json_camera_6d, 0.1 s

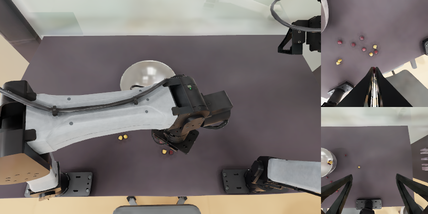R 346 -145 420, -2 -2 100, 100 -1 2, 98. L 35 101 506, -3 45 89, 84 50 -22, 7. Camera 617, 1 -45 -89
{"right": {"position": [0.346, -0.145, 0.420], "rotation": [-0.009, -1.000, -0.021, 1.000, -0.009, 0.019], "gripper": 0.098}, "left": {"position": [0.035, 0.101, 0.506], "rotation": [0.543, -0.742, 0.394, 0.839, 0.496, -0.224], "gripper": 0.007}}

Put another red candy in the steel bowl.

{"right": {"position": [0.346, -0.145, 0.420], "rotation": [-0.009, -1.000, -0.023, 1.000, -0.010, 0.019], "gripper": 0.098}, "left": {"position": [0.034, 0.098, 0.507], "rotation": [0.541, -0.743, 0.394, 0.841, 0.494, -0.221], "gripper": 0.005}}
